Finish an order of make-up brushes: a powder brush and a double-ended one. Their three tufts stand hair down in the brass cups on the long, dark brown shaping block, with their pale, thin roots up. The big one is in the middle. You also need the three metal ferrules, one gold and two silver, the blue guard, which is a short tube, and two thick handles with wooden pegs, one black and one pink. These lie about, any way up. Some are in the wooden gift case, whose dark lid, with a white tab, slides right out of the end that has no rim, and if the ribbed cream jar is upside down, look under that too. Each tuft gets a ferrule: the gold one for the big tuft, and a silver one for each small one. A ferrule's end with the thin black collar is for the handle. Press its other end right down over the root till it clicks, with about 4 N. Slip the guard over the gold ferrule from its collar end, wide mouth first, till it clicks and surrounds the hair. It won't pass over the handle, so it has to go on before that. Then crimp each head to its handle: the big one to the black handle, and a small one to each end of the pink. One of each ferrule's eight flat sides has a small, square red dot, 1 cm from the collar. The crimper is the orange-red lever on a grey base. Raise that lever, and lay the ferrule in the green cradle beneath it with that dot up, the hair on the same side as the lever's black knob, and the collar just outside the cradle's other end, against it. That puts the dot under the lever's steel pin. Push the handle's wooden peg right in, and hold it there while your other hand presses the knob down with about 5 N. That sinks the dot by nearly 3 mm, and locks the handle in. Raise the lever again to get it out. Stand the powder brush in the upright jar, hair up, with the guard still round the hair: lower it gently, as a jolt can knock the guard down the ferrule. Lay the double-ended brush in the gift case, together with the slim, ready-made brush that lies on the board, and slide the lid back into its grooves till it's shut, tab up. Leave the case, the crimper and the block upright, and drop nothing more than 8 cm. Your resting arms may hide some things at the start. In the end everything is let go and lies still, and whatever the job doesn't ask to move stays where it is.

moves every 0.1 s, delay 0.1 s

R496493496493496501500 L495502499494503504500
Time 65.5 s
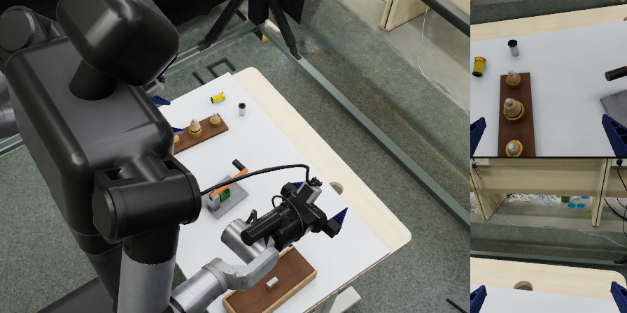C556 R556792420570526567569501428104e461752327 L457794482574557535542500409103e349731432

R492487491485491502500 L490503498487505508500
R486474486478483502500 L483501500481506514500
R482468483473478503500 L478503500476505520500
R481462483472474501500 L475502503482498526500
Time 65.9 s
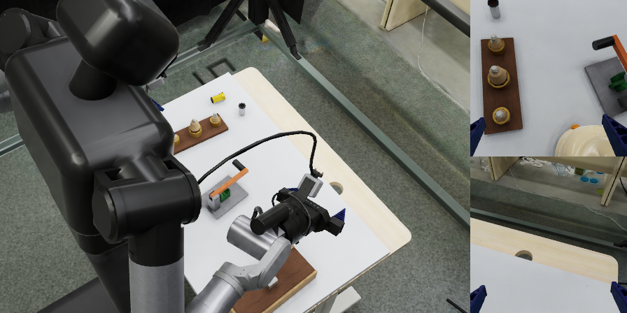C556 R550785413552552568583486447104e477740314 L448797479560579509538481410103e349733450

R481462482473471502500 L474502504489492530500
R483462480475469503500 L481501501496492526500
R485462479477468503500 L488500501502493522500
R485464478479467504500 L492501498502495516500
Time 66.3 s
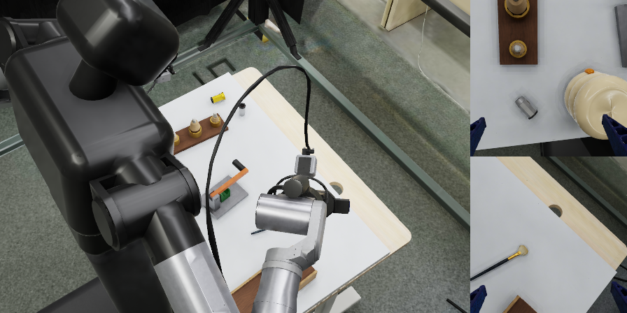C556 R539771405516579559598482497104e505712305 L437799481521597508556494418103e360739470

R487465478481467505500 L497500498501498509500e520501529
R491469482486472506500 L499501500501499504500e506490527
R493474485490477506500 L499500501
R495483490494485505500
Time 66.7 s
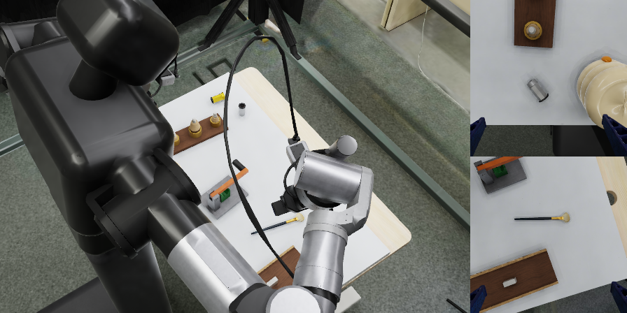C556 R533759396485591540590496542104e516695310 L436799480514599510558500419103e366740479

R497489495497490503500 Le500489516
R498495498498495502500 Le500489516
hold
hold
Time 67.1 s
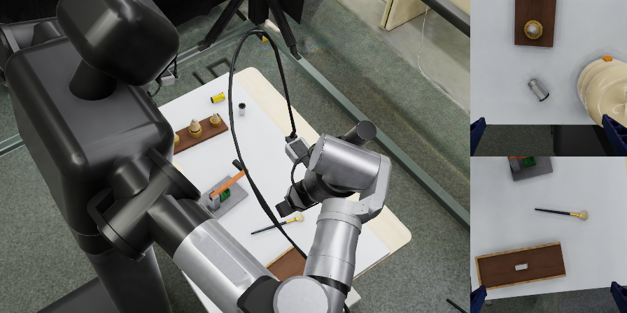C556 R532756395479591536586500550104e519694313 L436799480513599509558500419103e366738482

hold
hold
hold
R499508498497510502460
R498517496494519504460
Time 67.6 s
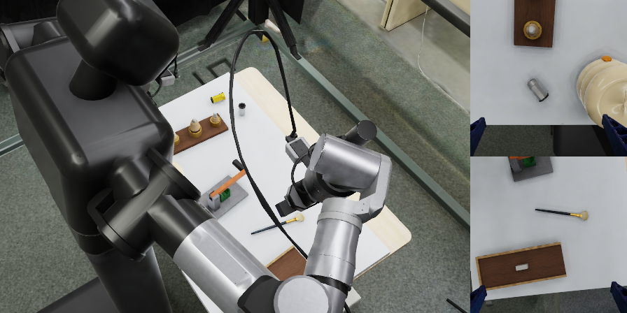C556 R532757395480591536590502544090e519695313 L436799480514599510558500419103e366738482

R494528492491529507460
R492535490489539510479
R490539489489542510492
R491540490489543509500
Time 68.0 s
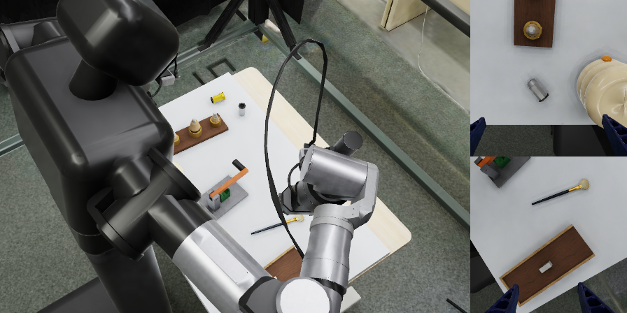C556 R530770392487594531598517489050e518699313 L436799480514599510558500419103e366738482

R490540490490543509500
R490540490491544508500
R490540489492544507500
R490540489493544507500
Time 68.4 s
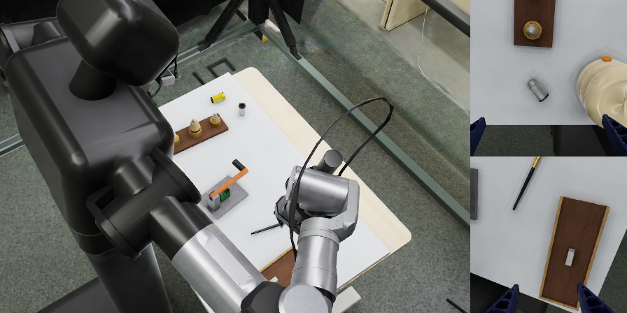C556 R528787387495597524565522427050e516706312 L436799480514599510558500419103e366738482

R490539489494545506500
R491540489495546505500
R490540489496546504500
R490540489496546504500
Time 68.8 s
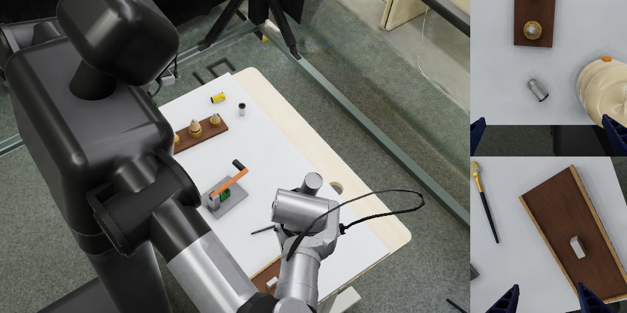C556 R525803383503598518500518402050e509717311 L436799480514599510558500419103e366738482

R490540489497546504500
R491540488498546503500
R493533490499539501500
R494527492500532500500
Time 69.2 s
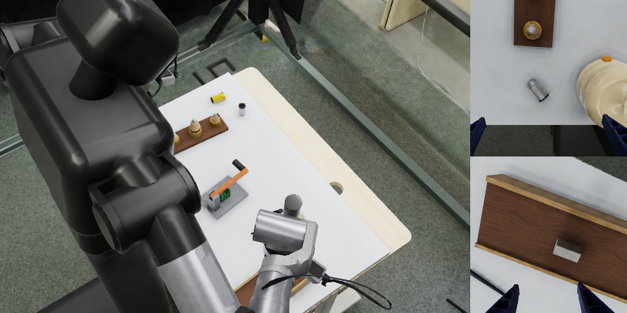C556 R521819379509599511439514422050e499729311 L436799480514599510558500419103e366738482

R496519494500522500500
R496513495500514501500
R500506498500507500500
R500502499
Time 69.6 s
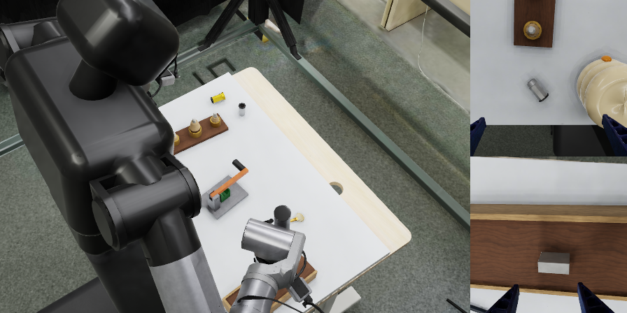C556 R520825378511599509422514438050e492735311 L436799480514599509558500419103e366738482

hold
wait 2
R501505500500500500495
R501510500500500500495
R502518503500500500495
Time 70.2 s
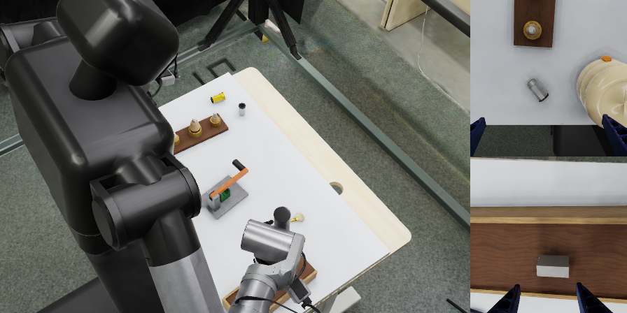C556 R520827378511599509422514439045e491736312 L436799480514599509558500419103e366738482

R504522506500500500495
R518514516500500500495
R532504525500500500495
R540499531500500499495
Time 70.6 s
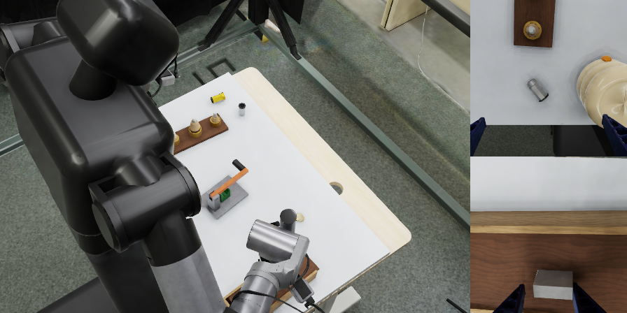C556 R527832384510599509422513439039e494740320 L436799480514599509558500419103e366738482

R540499531500500499495
R538499531500500499495
R537500529500500500495
R534500526500500500495
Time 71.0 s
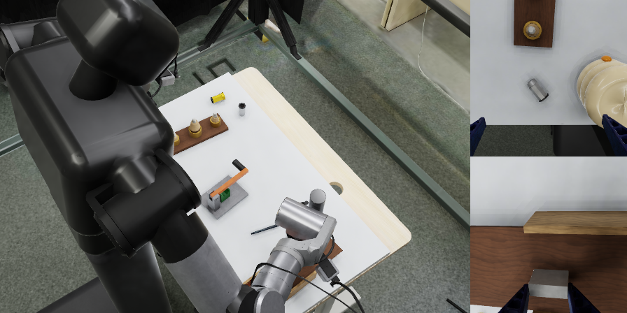C556 R542833396510599509422513438032e503743335 L436799480514599509558500419103e366738482

R532500524500501499495
R530500524500501500495
R530500524500500500495
R527499520500500499509
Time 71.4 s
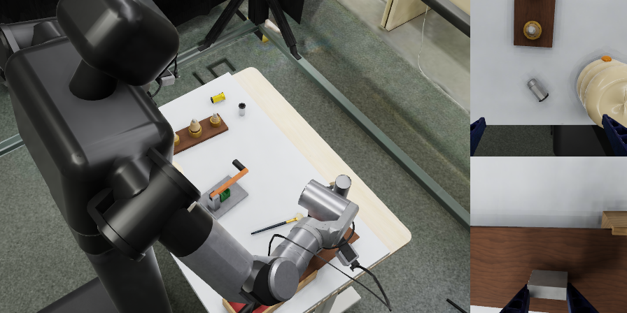C556 R555833406511599508422513438032e510741349 L436799480514599509558500419103e366738482

R522499516
R515500511
R510500508
R505500503
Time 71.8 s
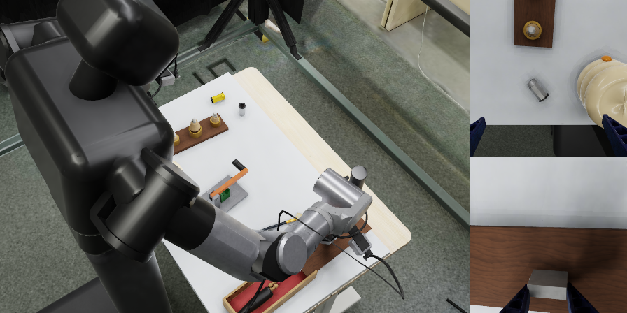C556 R561833410511599508422513439032e513739358 L436799480514599509558500419103e366738482

R503499502
R501499501
R501499501
R501499501
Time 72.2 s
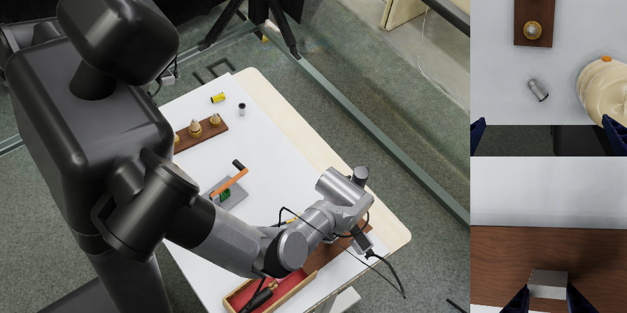C556 R561833411511599508422514439032e513739359 L436799480514599509558500419103e366738482

R501499501
R501499501
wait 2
R501499500500500500517
R501499500500500500517
R498486498500500500509
R495474496
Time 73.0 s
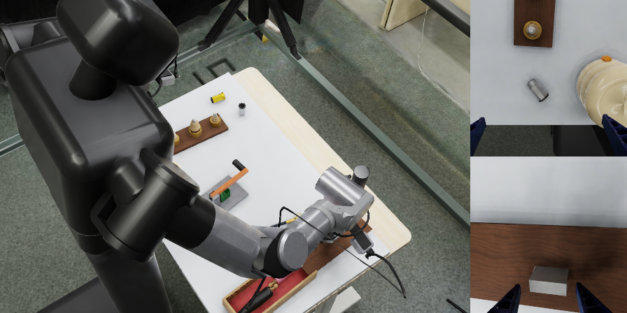C556 R561831411511599508422514439048e513739356 L436799480514599509558500419103e366738482

R476472486495500498500
R456474477490500496500
R444480473487498495500
R443483472487498495500
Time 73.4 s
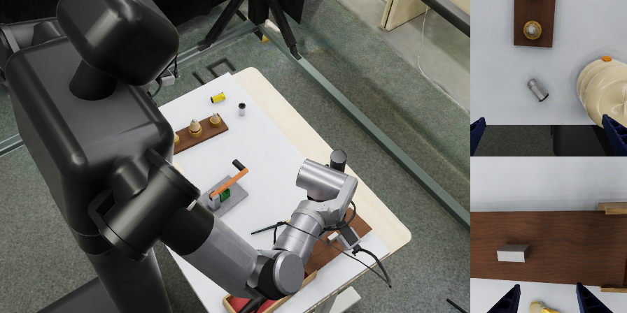C556 R547820402516599495422509438048e509741346 L436799480514599509558500419103e366738482

R441488471487498495500
R441490470487498495500
R447495476489499497500e491505495
R455500481490499498500e501499499
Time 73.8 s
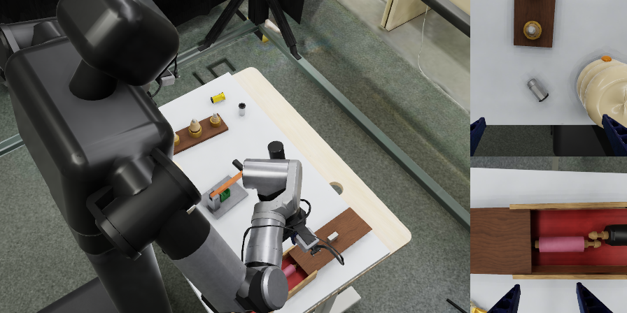C556 R523816391522595477422503437048e504745341 L436799480514599509558500419103e366738482

R472501484492498498500
R482502490496498498500
R493501494
R498500498e507495502
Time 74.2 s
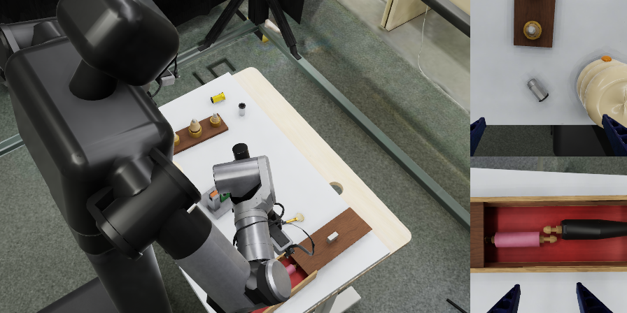C556 R514817386524592471423500436048e505744341 L436799480514599509558500419103e366738482

Re507495502
hold
hold
hold
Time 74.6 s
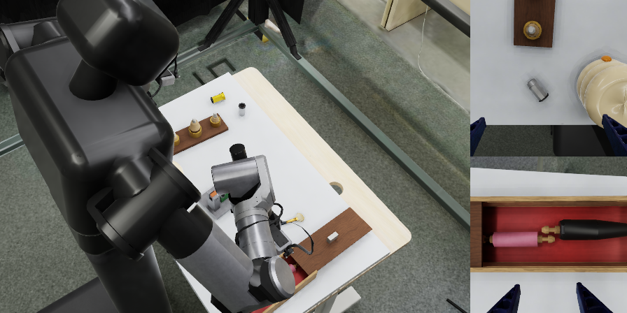C556 R514816386525592470423500436048e506743341 L436799480514599509558500419103e363736481

L501505497500507495500
L502509494500514489500
L498515488500521482500
L498519485501527477500
L493525482501531475500e462444492
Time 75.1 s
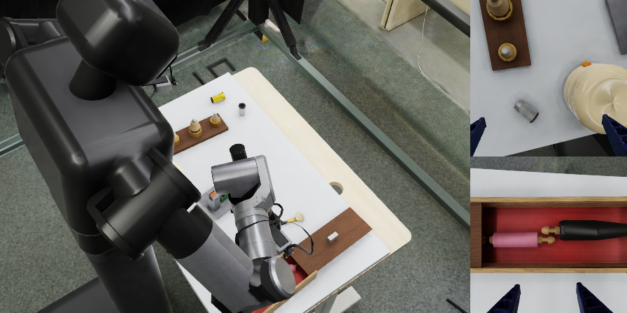C556 R514816386525592470423500436048e506743341 L440804476540591501530488405103e353725479

L493527481501533473500e484449518
L492527482501533475500e510458545
L493525484501530477500e534469564
L491519497502520485500e535480554
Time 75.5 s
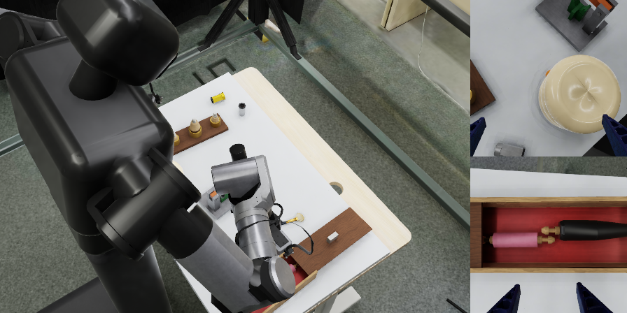C556 R514816386525592470423500436048e506743341 L441811467564574480487484402103e351711487

L489516497502518489500e541489546
L493511497501512494500
L497511496500514493500
L499513492499519489500
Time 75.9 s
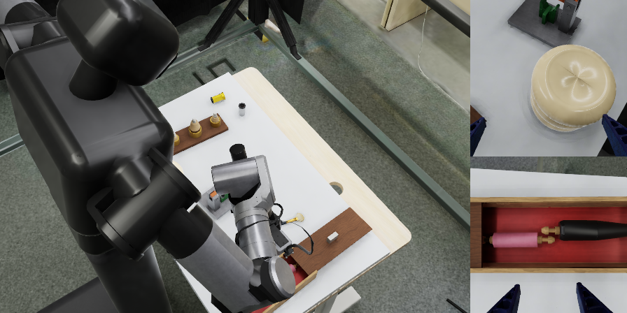C556 R514816386525592470423500436048e506743341 L439815465568564465464488407103e365709501

L497515492500521487500
L498513492500518488500
L498512495500514491500
L500509497500510493500
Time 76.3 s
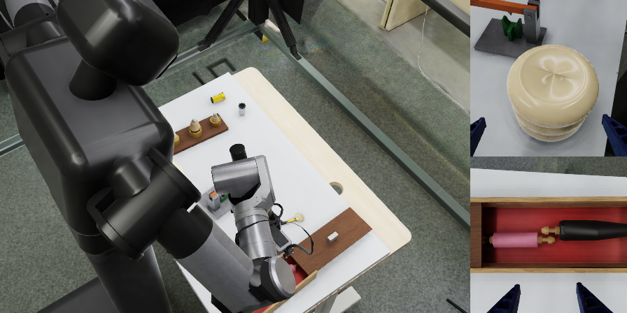C556 R514816386525592470423500436048e506743341 L438820462567552447440496420103e375716505

L500506498500507495500
L500504499501503498500
L500502500
hold
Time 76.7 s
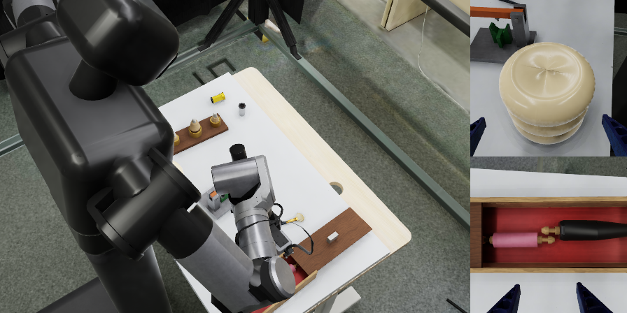C556 R514816386525592470423500436048e506743341 L438821461566549443435499424103e377720505

hold
hold
L503504496
L506507492
L511509489
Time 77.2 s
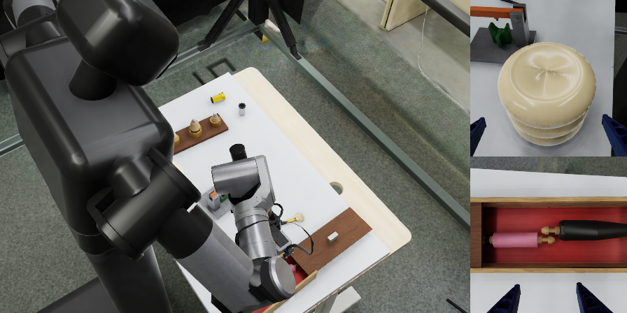C556 R514816386525592470423500436048e506743341 L440823460566549443435499424103e378721504

L512510488
L514510489
L514509490
L512508492
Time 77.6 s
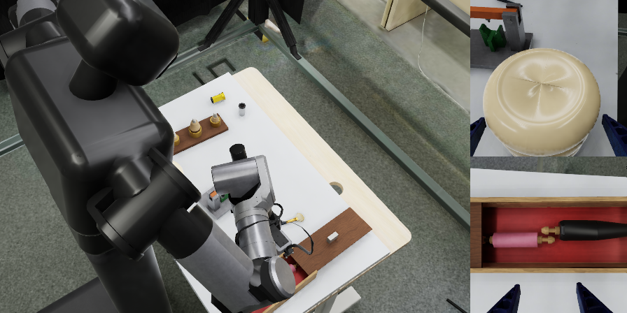C556 R514816386525592470423500436048e506743341 L444827455566550443435499424103e380726502

L510506493
L508504496
L506503497
L503502499
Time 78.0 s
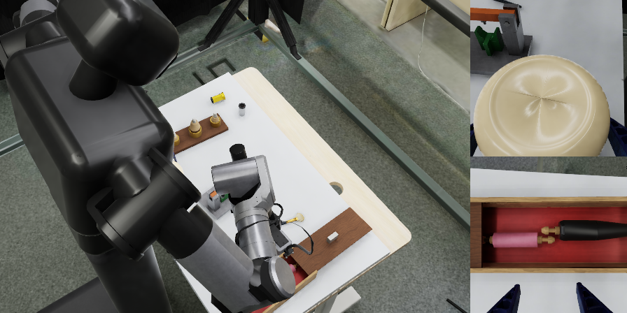C556 R514816386525592470423500436048e506743341 L447829453566549443435499424103e381728501

hold
hold
hold
L501500500500501500460
L501500500500501500460
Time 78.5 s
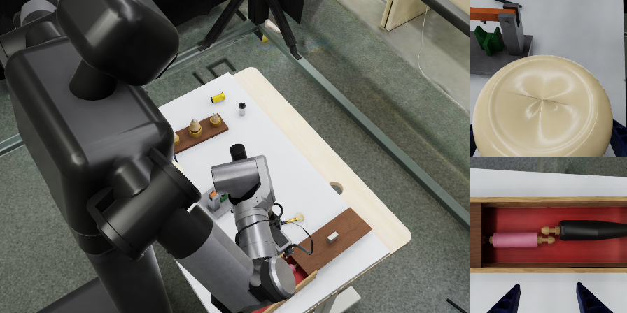C556 R514816386525592470423500436048e506743341 L447829453566549443435499424100e382728501

L500500499500500500460
L499500498500500500460
L499500498499500500460
L499491499
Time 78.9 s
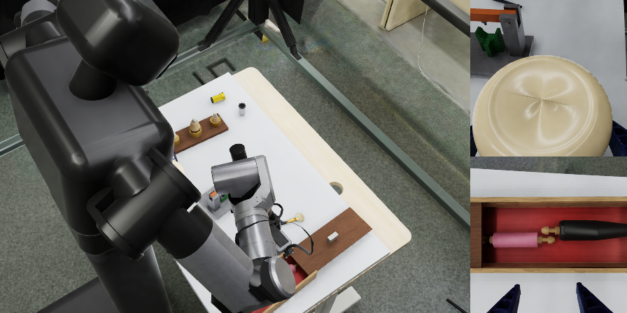C556 R514816386525592470423500436048e506743341 L448829453566549443435499424100e382727502

L499482499
L500470500
L501462499
L503463495496497505490
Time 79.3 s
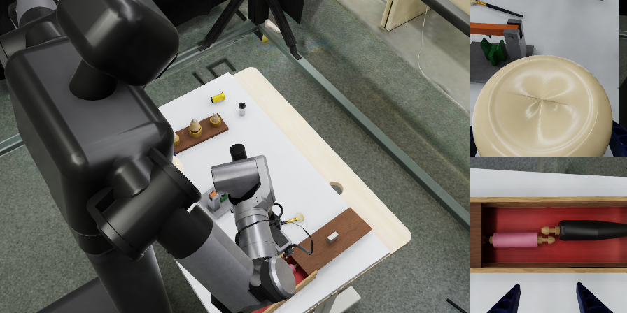C556 R514816386525592470423500436048e506743341 L447818453565550443435499424100e380720505

L505467491492495509490
L508481485487491515490
L509495482484487522490
L511500479482485525490
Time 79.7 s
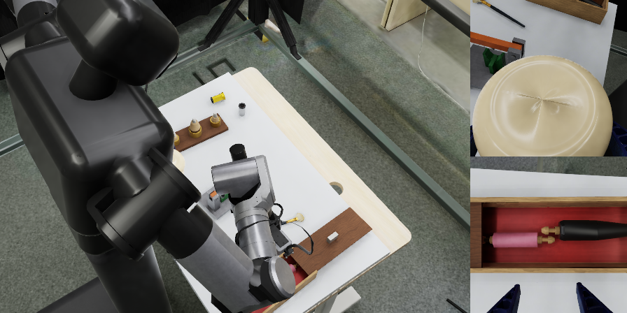C556 R514816386525592470423500436048e506743341 L450811449561556444451471418100e381713509

L513501478481483527490
L513503478482481527490
L513503478483481527490
L513504477483480527490
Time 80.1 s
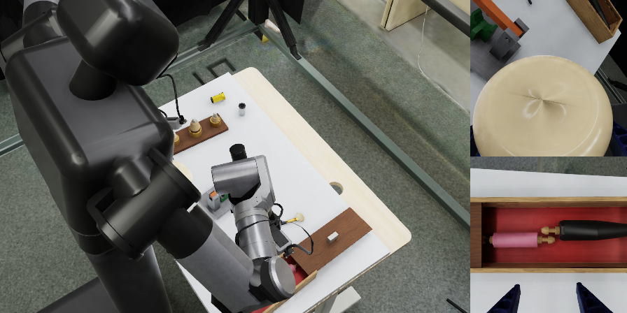C556 R514816386525592470423500436048e506743341 L455813440552565444495437422100e389715510

L513505478485479527490
L513506478486477527490
L513506478486476527490
L513507479487475527490e505528485
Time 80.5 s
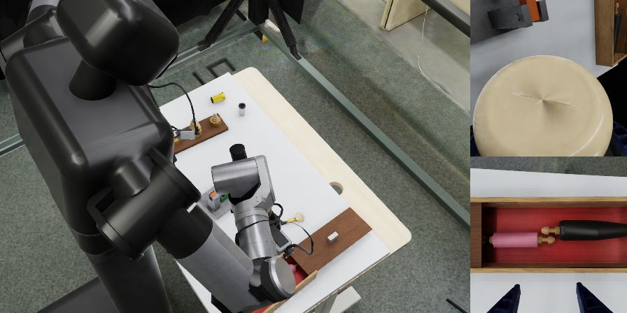C556 R514816386525592470423500436048e506743341 L459816431541573446547432444100e393724506

L514508480488475527490
L514509480490474526490
L513510481491473526490
L512511480491473526490
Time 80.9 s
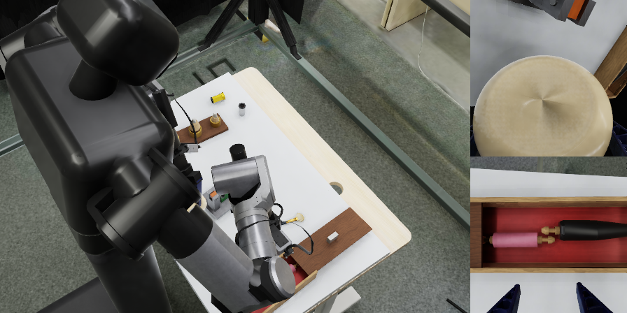C556 R514816386525592470423500436048e506743341 L464820423530580449587455480100e397736498

L513512481493473526490
L513514480494472525490e512530466
L513515480495471525490e512529462
L508515486497479518490
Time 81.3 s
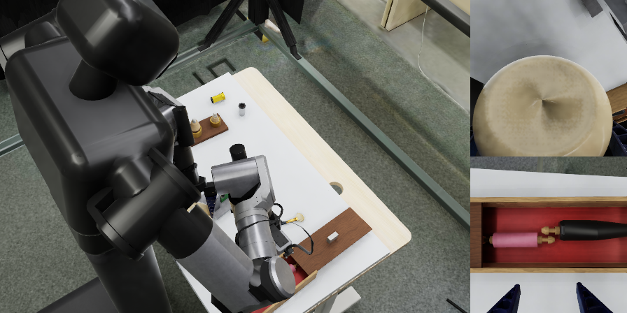C556 R514816386525592470423500436048e506743341 L469826414518586452597492523100e402747487

L506513493499489509490
L500511498500495505490
L500506499
L499503500
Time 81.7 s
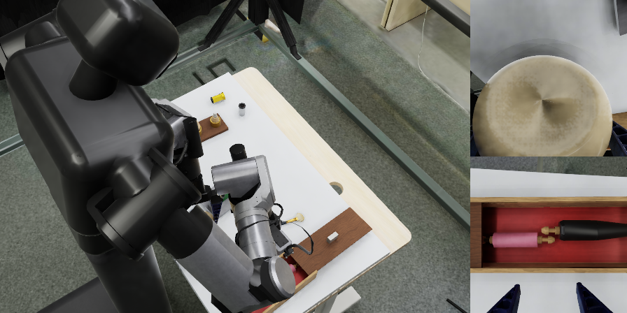C556 R514816386525592470423500436048e506743341 L471830413516587453595500533100e405751481

hold
hold
hold
L500502499
L500503499
